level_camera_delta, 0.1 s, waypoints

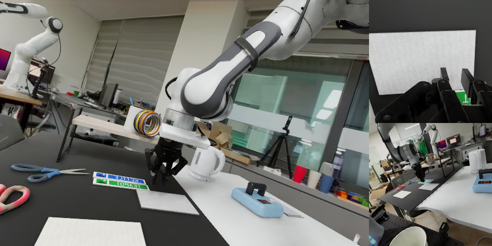R -21 193 548, -1 100 4, -95 1 -30, 25. Camera 264, 0 0 100, 95 -30 0

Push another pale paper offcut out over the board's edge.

R480509493499495494501
